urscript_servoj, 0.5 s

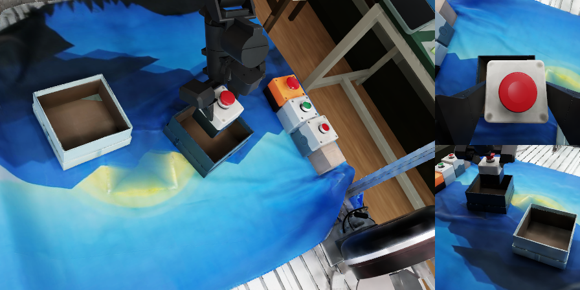R joints 1 131 125 -56 -9 -15, 553 39 159, 46 17 -87, 32 -95 -2, 67. Camera 835 -361 759, -28 48 -83, 42 84 35
servoj([0.0206, 2.2857, 2.1782, -0.9782, -0.1635, -0.2638])
rq_move(56)

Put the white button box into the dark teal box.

servoj([0.0367, 2.3037, 2.1658, -0.9379, -0.1595, -0.2475])
rq_move(178)
